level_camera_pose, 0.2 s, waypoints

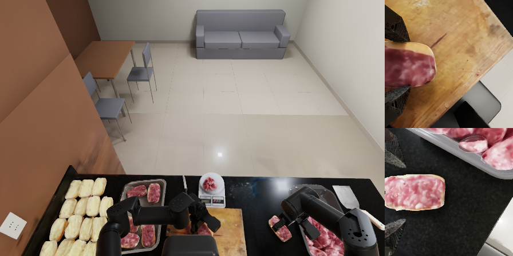R 461 1134 377, 0 100 0, -88 0 -47, 83. L 47 1124 347, 18 97 -19, -72 -1 -70, 68. Camera 1188, -1 71 70, 100 1 0
R615783344500600500412500453083 L512781337518597481428499430068

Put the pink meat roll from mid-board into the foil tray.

R615783344500600500412500453084 L512775337518597482428500431062
